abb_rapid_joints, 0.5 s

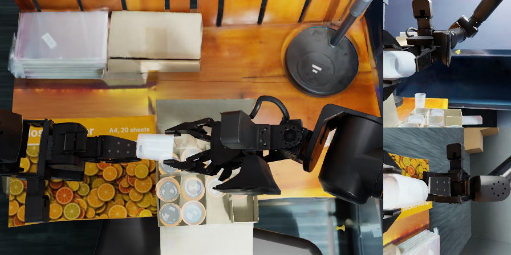R joints -43 -42 89 -105 -40 1 21, 300 85 211, -3 93 -37, 100 4 0, 43. L joints -38 64 -85 -87 -69 -39 57, 289 153 209, 4 -100 0, 0 0 -100, 38. Camera 156 39 990, 23 2 -97, 9 -100 0
T_ROB_R: MoveAbsJ [-42.7,-42.1,88.8,-105.2,-40.2,1.2,20.8], vmax, fine, tool0;
T_ROB_R: g_MoveTo 43.4;
T_ROB_L: MoveAbsJ [-37.7,64.0,-85.0,-87.0,-69.2,-39.5,56.9], vmax, fine, tool0;
T_ROB_L: g_MoveTo 37.7;

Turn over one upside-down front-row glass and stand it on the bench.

T_ROB_R: MoveAbsJ [-42.6,-41.9,88.9,-105.1,-40.0,1.2,20.6], vmax, fine, tool0;
T_ROB_R: g_MoveTo 30.3;
T_ROB_L: MoveAbsJ [-37.6,64.1,-84.8,-87.2,-69.0,-39.4,56.7], vmax, fine, tool0;
T_ROB_L: g_MoveTo 48.6;
